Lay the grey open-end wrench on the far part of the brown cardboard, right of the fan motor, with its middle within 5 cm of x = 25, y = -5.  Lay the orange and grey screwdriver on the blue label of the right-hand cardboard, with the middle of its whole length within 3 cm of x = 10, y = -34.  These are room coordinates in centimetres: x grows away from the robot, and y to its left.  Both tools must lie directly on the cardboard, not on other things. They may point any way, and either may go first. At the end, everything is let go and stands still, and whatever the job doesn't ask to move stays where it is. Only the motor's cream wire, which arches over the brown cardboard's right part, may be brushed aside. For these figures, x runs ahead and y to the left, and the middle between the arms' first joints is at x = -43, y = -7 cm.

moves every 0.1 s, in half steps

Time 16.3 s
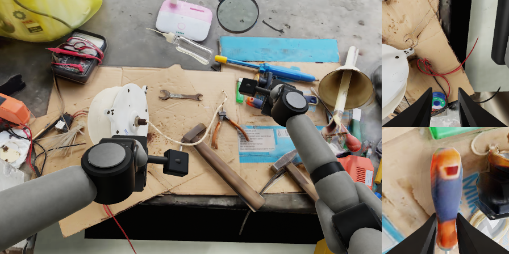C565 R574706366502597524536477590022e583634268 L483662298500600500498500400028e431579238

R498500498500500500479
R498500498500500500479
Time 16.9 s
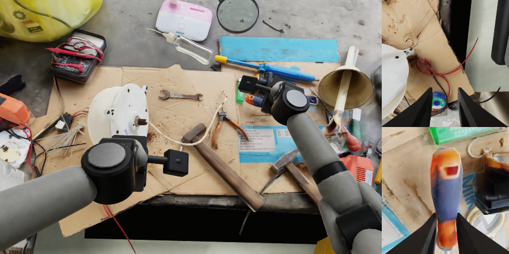C565 R572701365501597524536477590021e585633267 L483662298500600500498500400028e431579238

R506452492
R509466491
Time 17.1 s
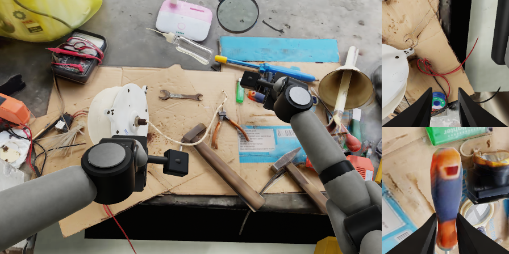C565 R573696365502597525536476590021e588632267 L483662298500600500498500400028e431579238

R507488490
R504500494
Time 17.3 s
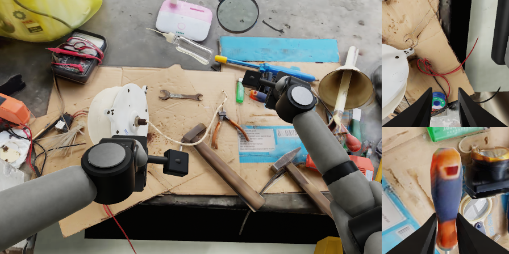C565 R573695364502597525536476590021e589632266 L483662298500600500498500400028e431579238

R500502496
R500502496
R500502496
R500502496
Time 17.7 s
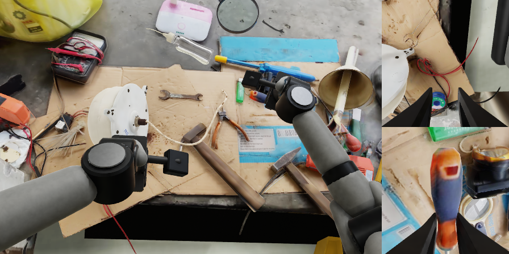C565 R573695364502597525536476590021e589632266 L483662298500600500498500400028e431579238

hold
hold
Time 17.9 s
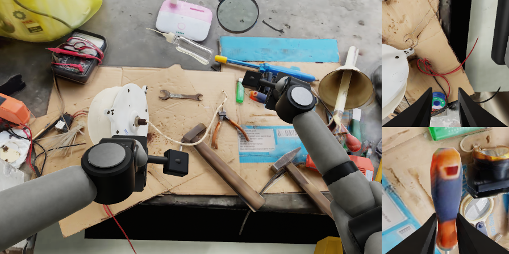C565 R573695364502597525537476590021e589632266 L483662298500600500498500400028e431579238

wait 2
R499502486
R498502472500504500490
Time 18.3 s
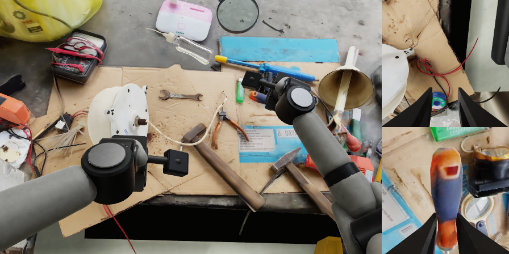C565 R573694363502597525537476590021e591633265 L483662298500600500498500400028e431579238

R501518452500510500490
R504534440498512500490
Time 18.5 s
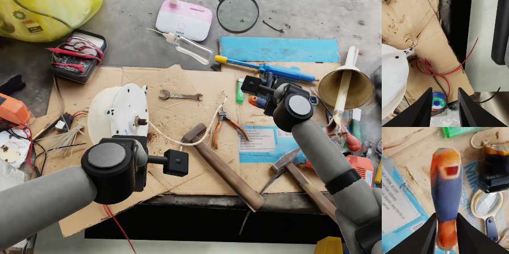C565 R572696357503597525541476588021e593635262 L483662298500600500498500400028e431579238

R503544454498508500490
R506544474
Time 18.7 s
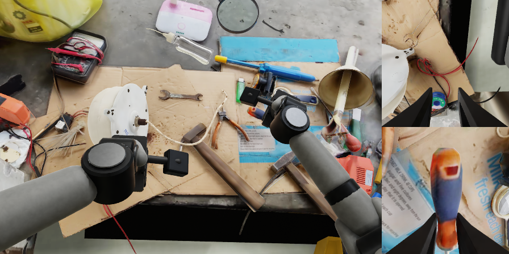C565 R572701353503597523543478588021e594638259 L483662298500600500498500400028e431579238

R505530490
R500520498
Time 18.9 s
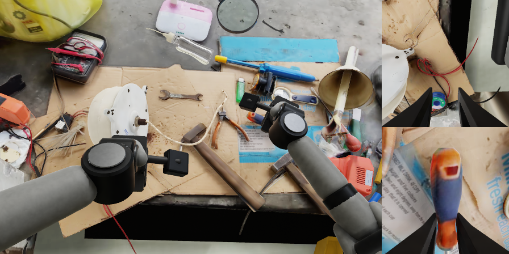C565 R573704351503597523543478588021e594639258 L483662298500600500498500400028e431579238

R500512504
R500508506
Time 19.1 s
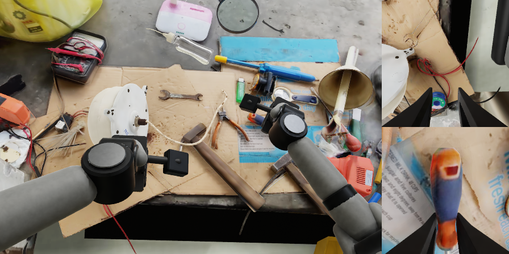C565 R573705351504597523543477587021e594639258 L483662298500600500498500400028e431579238

R498502506
R498500506
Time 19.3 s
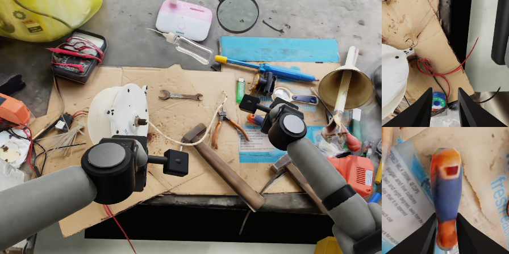C565 R573706351504597523543477588021e594640258 L483662298500600500498500400028e431579238

R500498506
R500498506
R499498508
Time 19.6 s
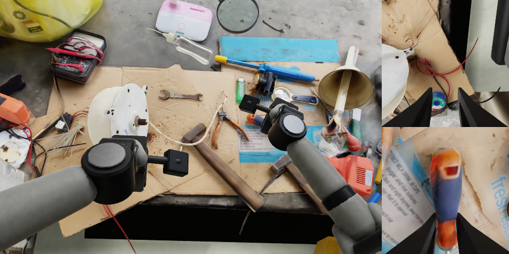C565 R573706351504597523543477588021e594640258 L483662298500600500498500400028e431579238

R501498508
R500498506
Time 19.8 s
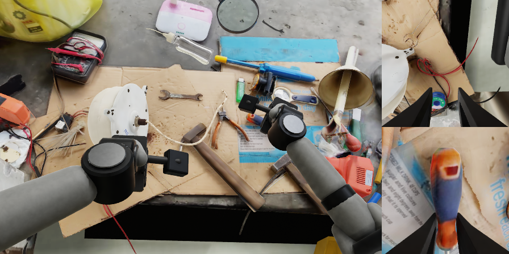C565 R573706351504597524542477588021e594640258 L483662298500600500498500400028e431579238

hold
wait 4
R500500500500500500515
